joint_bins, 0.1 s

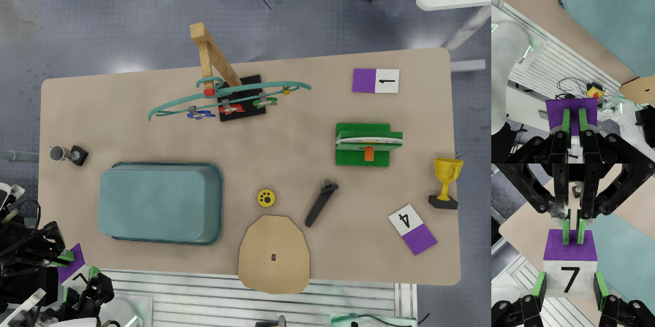R joints 43 -1 28 -116 -31 151 55, 255 238 276, 45 52 -73, 66 -74 -12, 61. L joints -42 -29 27 -123 -9 79 -61, 303 276 286, -42 -23 -88, 65 -75 -12, 12. Camera 467 -210 860, 5 19 -98, 1 -98 -19

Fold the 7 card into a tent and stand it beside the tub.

128 128 128 128 128 128 128 60 128 127 127 127 128 129 128 37
